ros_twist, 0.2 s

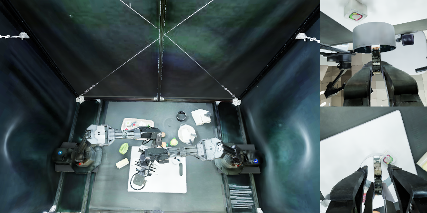R -106 76 137, -32 11 -94, 33 94 0, 32. L -75 65 133, -72 25 -65, -33 -94 0, 7. Camera -211 12 1240, 43 -2 -90, 1 -100 2

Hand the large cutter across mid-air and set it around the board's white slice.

right_twist: {linear: {x: -0.001, y: -0.001, z: 0.003}, angular: {x: -0.01, y: 0.00, z: 0.00}}
right_gripper: {position: 0.036}
left_twist: {linear: {x: -0.004, y: -0.003, z: 0.003}, angular: {x: -0.02, y: -0.01, z: 0.00}}
left_gripper: {position: 0.000}
